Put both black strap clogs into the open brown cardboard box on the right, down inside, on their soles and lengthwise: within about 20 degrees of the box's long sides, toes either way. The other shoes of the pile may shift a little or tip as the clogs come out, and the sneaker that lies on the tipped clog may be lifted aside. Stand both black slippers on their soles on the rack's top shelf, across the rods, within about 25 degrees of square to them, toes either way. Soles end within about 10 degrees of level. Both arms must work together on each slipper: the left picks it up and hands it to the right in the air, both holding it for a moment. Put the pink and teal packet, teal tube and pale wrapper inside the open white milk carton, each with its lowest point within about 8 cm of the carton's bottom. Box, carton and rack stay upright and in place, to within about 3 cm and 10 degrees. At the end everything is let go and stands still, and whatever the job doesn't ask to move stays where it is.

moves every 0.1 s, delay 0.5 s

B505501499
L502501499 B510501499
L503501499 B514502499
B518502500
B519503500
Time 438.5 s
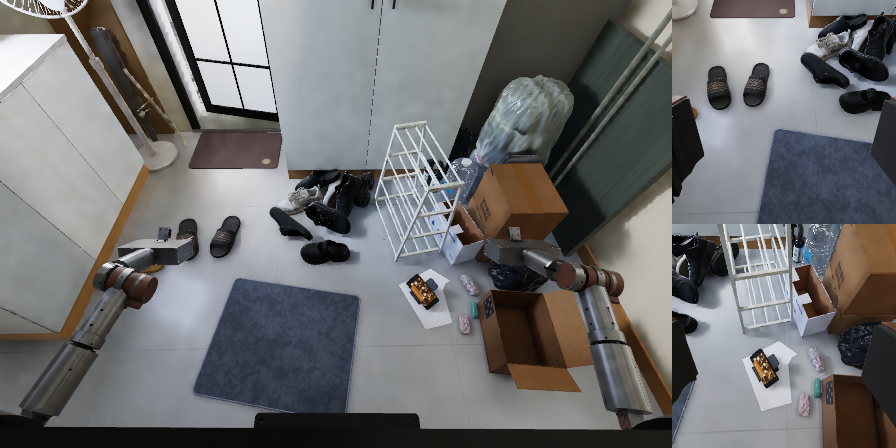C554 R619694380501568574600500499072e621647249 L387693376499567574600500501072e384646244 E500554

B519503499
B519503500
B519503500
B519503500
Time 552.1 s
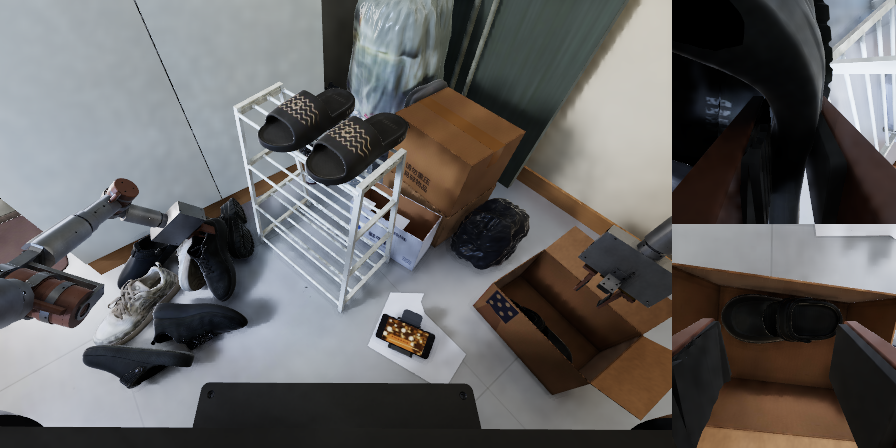C554 R641672325479597484440500580043e692570277 L399714397555578529575438523013e365624305 E500554

L506451484498499501490
L513458476495497502490
L520464468491496504490
L525473462487494505490
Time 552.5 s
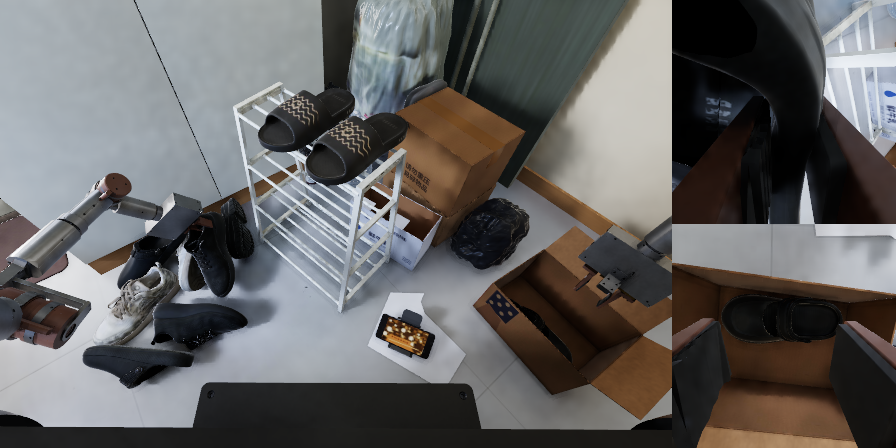C554 R641672325479597484440500580043e692570277 L401698395556578529575438523013e360627298 E500554

L527480459485491505490
L530485457485489505490
L531489456484488505490
L531494455483486505490
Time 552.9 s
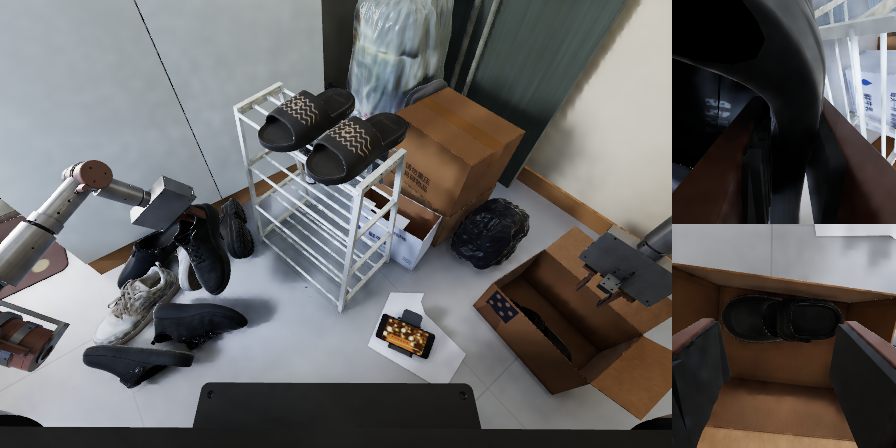C554 R641672325479597484440500580043e692570277 L407679384552582524575443534013e355629292 E500554

L531497455483484505490
L531503454484484505490
L529509453484483504490e539520484
L526517454486483503490e536522473
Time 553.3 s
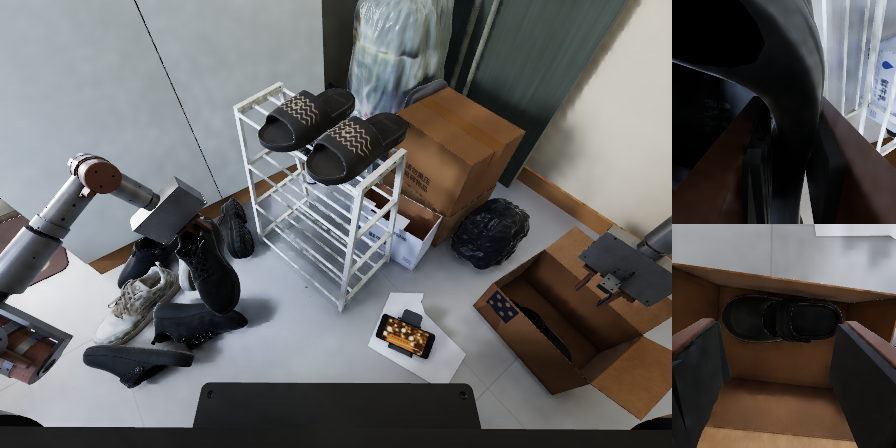C554 R641672325479597484440500580043e692570277 L417673368543590512572459556013e358631291 E500554

L525524456488484502490
L519533459491486501490
L515538462493488500490
L511543465495491499490
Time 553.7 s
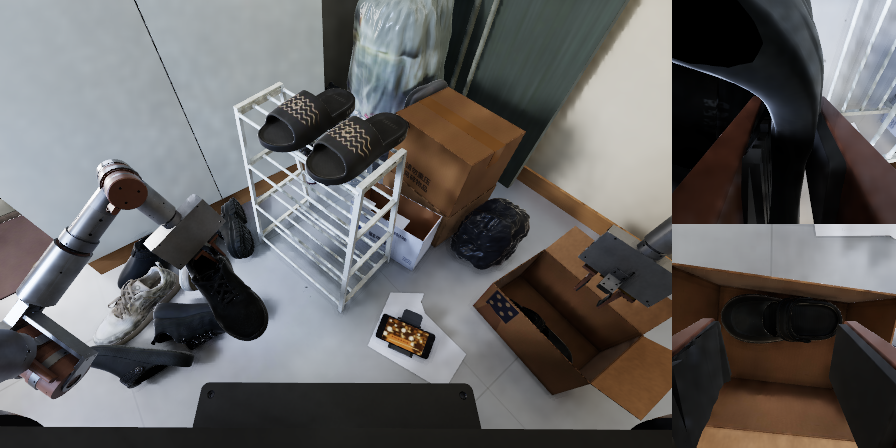C554 R641672325479597485440500580043e692570277 L430674345533594495553486584013e372638286 E500554

L508546468498493499490
L505548470499494499490e507508454
L504549473499495499490e507505457
L502545481499497499490
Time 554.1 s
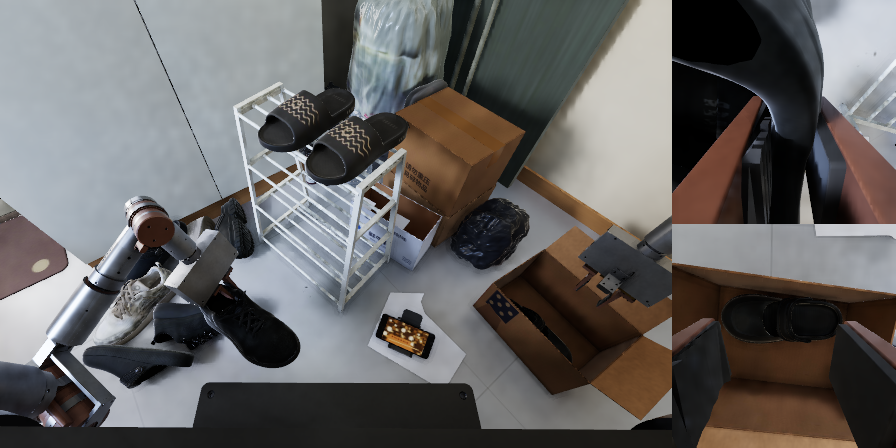C554 R641672325479597485440500580043e692570277 L438687328532594489532500595013e382646271 E500554

L501541488
L500535494
L499531497500499500490
L500527499
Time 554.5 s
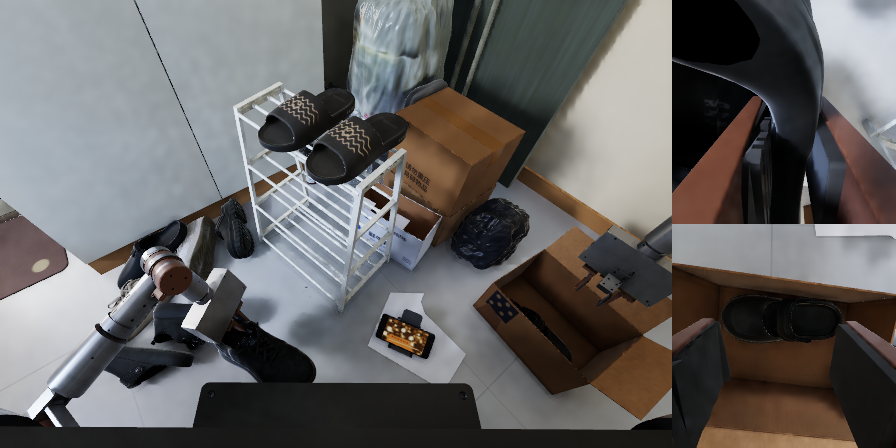C554 R641672325479597485440500580043e692570277 L442708316535593491524500597013e383650255 E500554

L500523498
L499511499
hold
hold
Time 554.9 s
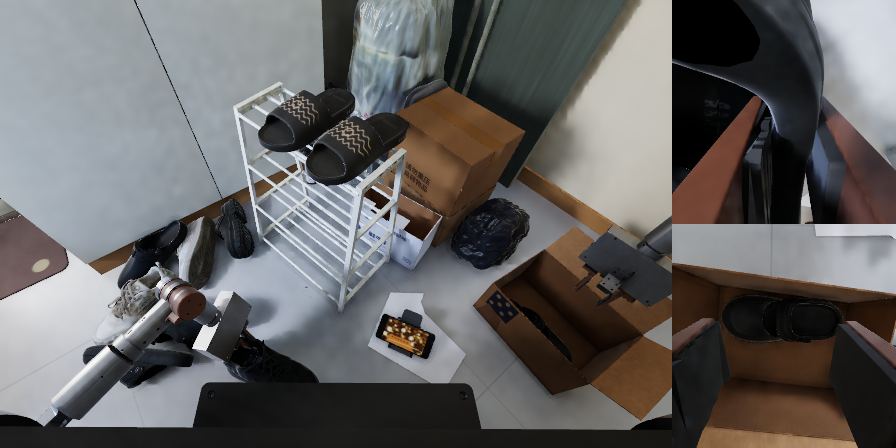C554 R641672325479597485440500580043e692570277 L442724313536593492523500597013e384650249 E500554

hold
L501500501500500500540
L500500500500500500540
L500500500500500500540
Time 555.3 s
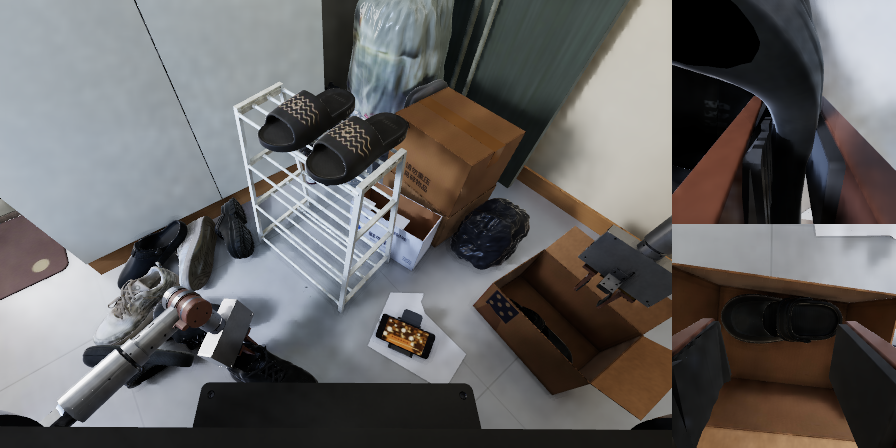C554 R641672325479597485440500580043e692570277 L442731312536593491523501597012e384650249 E500554

L500500500500500500521
L500500500500500500507
hold
hold
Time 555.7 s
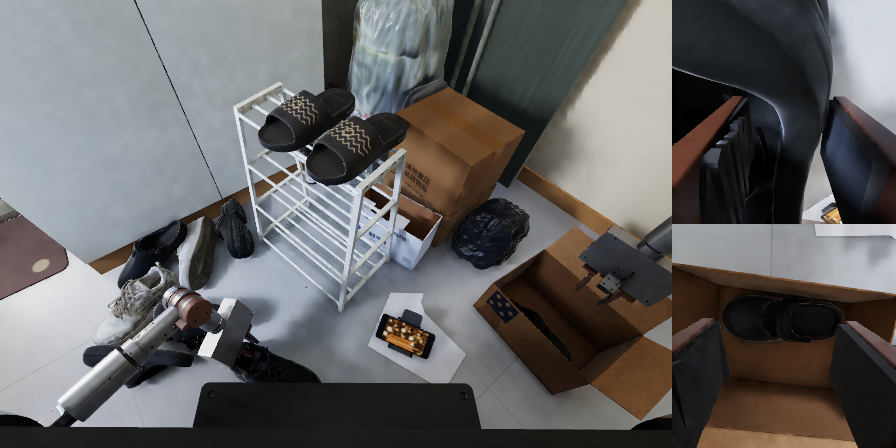C554 R641672325479597485440500580043e692570277 L442730312536593491522501597040e384650249 E500554

hold
hold
hold
L497489501
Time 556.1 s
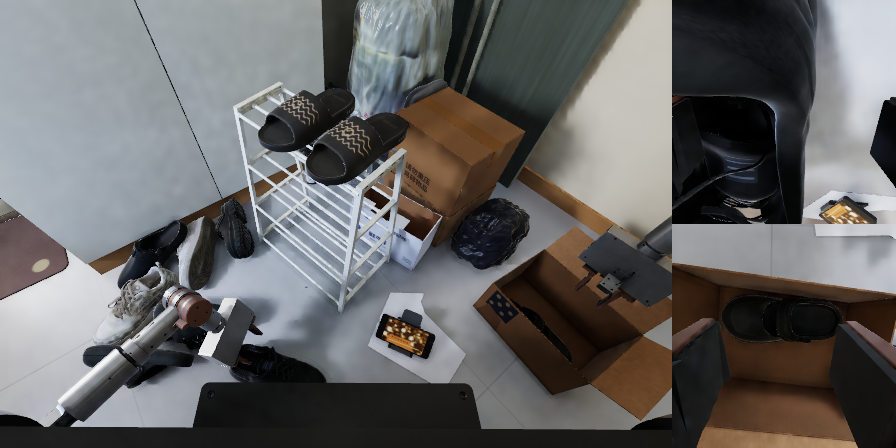C554 R641672325479597485440500580043e692570277 L443730312536593491522501598072e384650249 E500554

L494478502
L491462506501501501500
L486451509502502502500
L482462531509509507500
L479475550515516513500
L478483557517518515500e495494539
L477488558518518516500e494493533
L475491557518517515500
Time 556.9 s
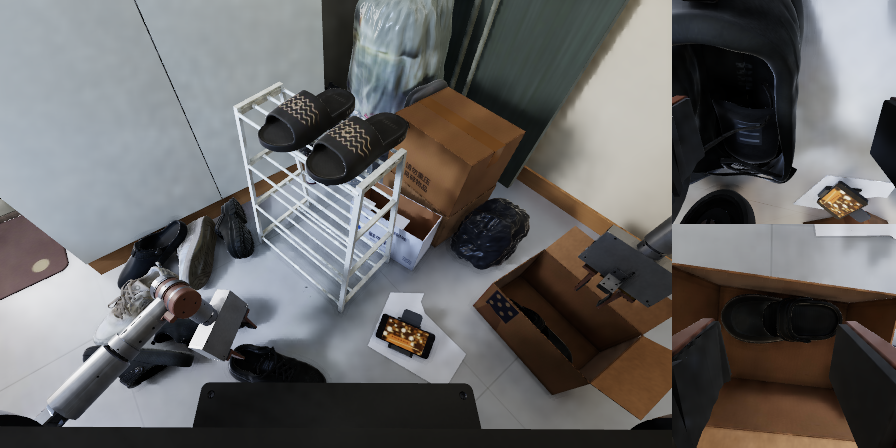C554 R641672325479597484440500580043e692570277 L438715315535593492523500597072e382650252 E500554

L474493557518516513500
L473495556518515513500
L473496556518515513500
L479507555519516514500
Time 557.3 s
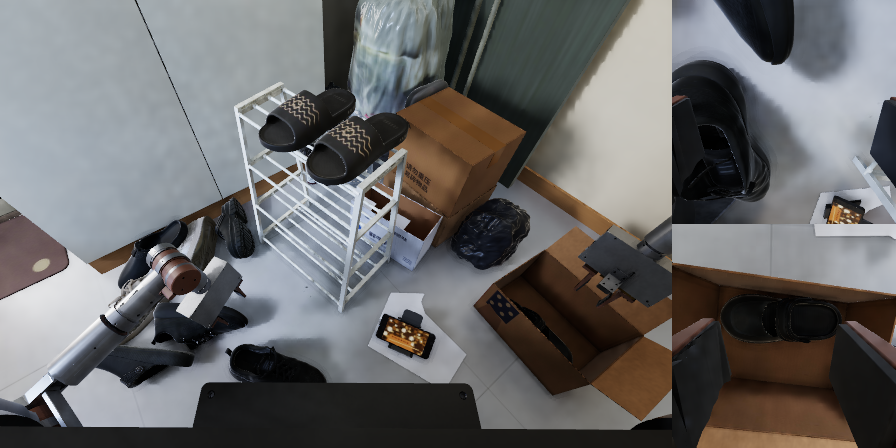C554 R641672325479597485440500580043e692570277 L428707337513599510550485586072e377647265 E500554

L485517555520516514500e499497507
L501532538517513512500e515504499
L516544521515510510500
L517536511510507508500
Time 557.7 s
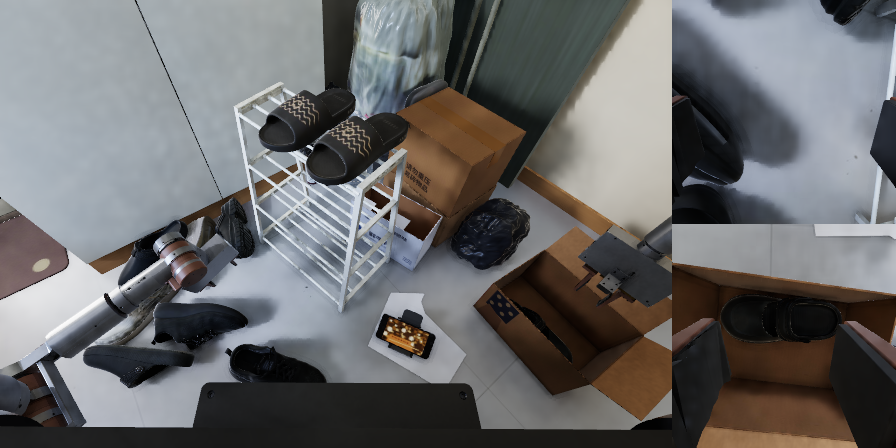C554 R641672325479597485440500580043e692570277 L417704363499593536572476565072e372644275 E500554

L512524504505505505500
L507511502503503502500
L501503500
hold
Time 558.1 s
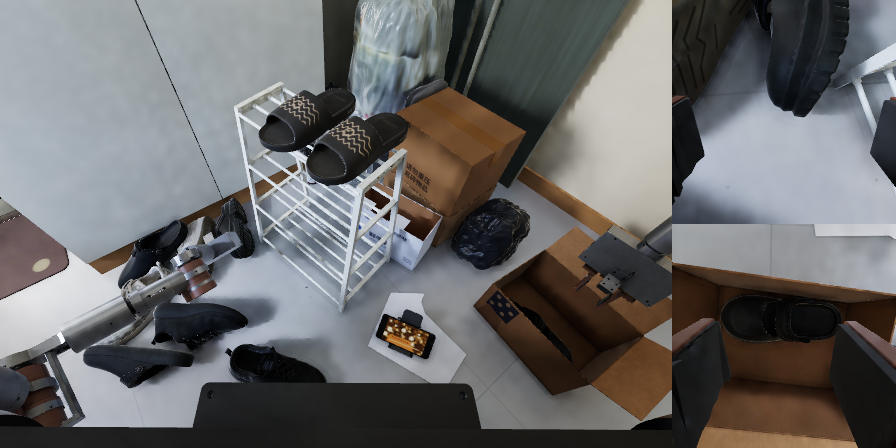C554 R641672325479597485440500580043e692570277 L416717382493578562588476540072e373643277 E500554

hold
hold
L500509505500499500500
L499518510
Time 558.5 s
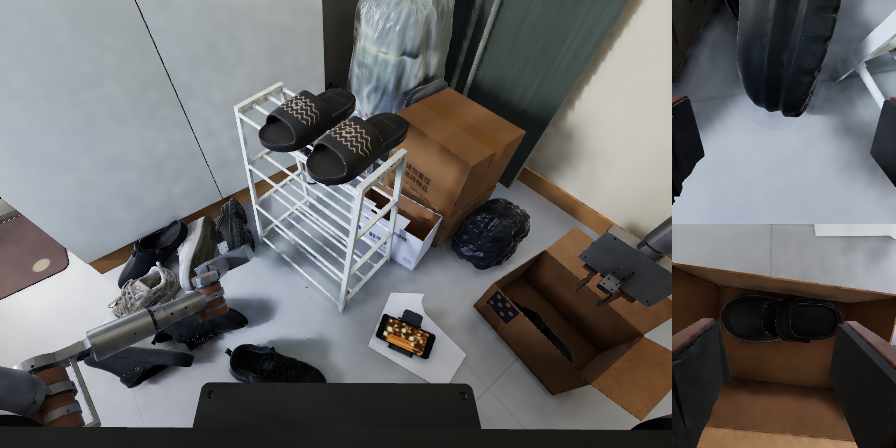C554 R641672325479597485440500580043e692570277 L419724383492575566591478535072e379645277 E500554

L498524516500499500500
L497529520
L496521520
L494511519
L494507517
L494506515
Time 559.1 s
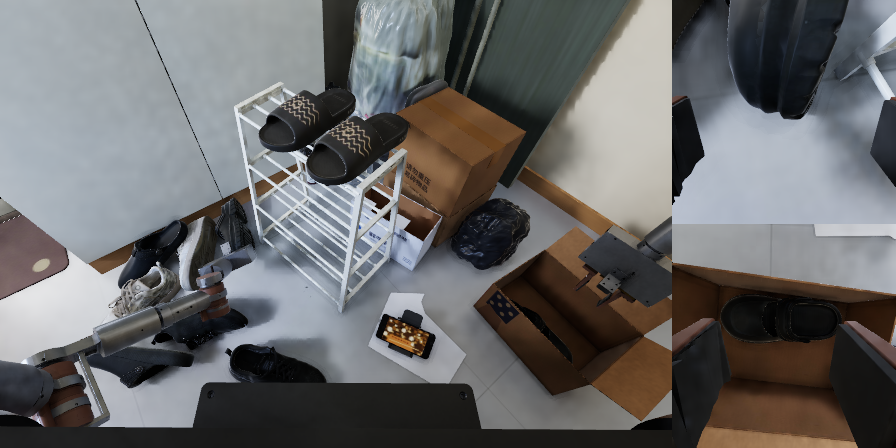C554 R641672325479597485440500580043e692570277 L418731387492575566591478536072e383643281 E500554

L497503508
L500499503
L501500500
hold
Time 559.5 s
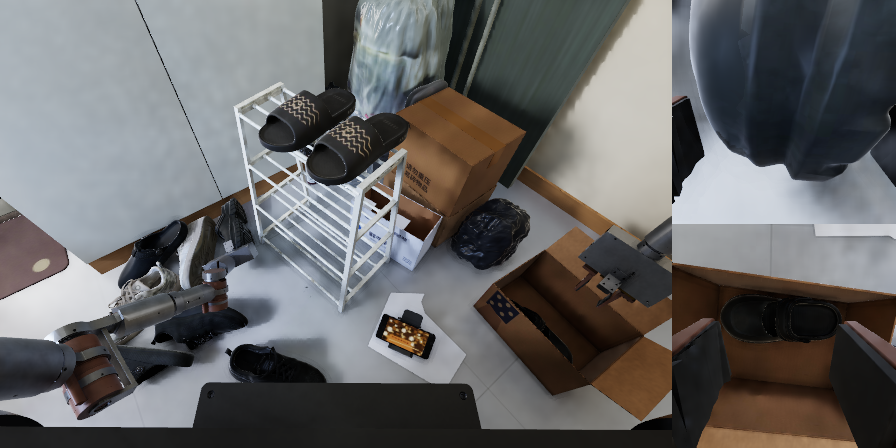C554 R641672325479597485440500580043e692570277 L416738394491575566591478536072e390640290 E500554

hold
hold
L500500500500499500460
L500500500500499500460
